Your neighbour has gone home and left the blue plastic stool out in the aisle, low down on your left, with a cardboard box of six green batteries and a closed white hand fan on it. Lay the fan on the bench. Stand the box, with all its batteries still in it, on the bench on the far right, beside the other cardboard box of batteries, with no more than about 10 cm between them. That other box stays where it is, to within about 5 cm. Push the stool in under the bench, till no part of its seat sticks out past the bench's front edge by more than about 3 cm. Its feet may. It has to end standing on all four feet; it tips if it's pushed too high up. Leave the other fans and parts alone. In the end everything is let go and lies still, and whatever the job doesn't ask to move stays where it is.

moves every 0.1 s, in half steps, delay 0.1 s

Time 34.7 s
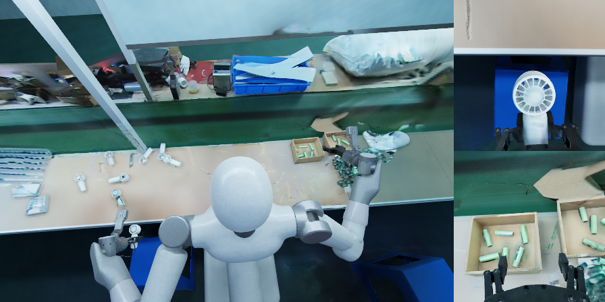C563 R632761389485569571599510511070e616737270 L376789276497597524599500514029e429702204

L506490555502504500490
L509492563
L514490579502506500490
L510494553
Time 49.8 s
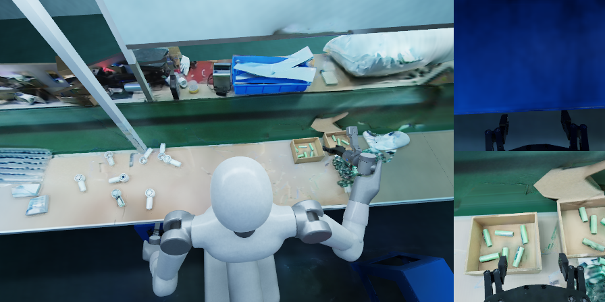C563 R632761389485569571599510511070e616737270 L374873296473586542596530502071e428751240

L501508454498500500500
L501506462500500500500
L501506460500500500500
L501504460
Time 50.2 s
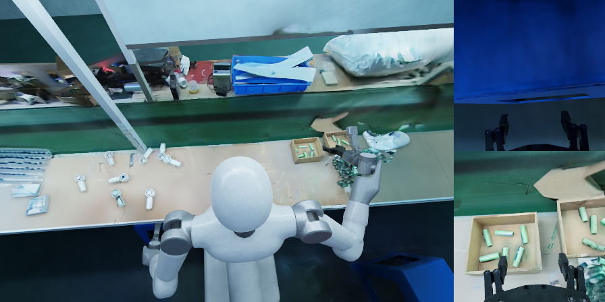C563 R632761389485569571599510511070e616737270 L375873292473585545595530501071e428750239

L501506460498498498500
L503506466
L500506472
L502506478
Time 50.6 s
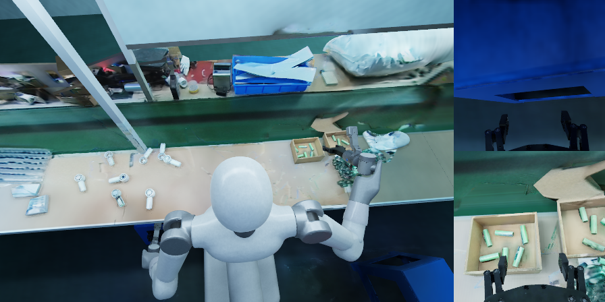C563 R632761389485569571599510511070e616737270 L375873289473584547596529502071e428749238

L502506478
L502506478
L502506478
L501506484
L501504490
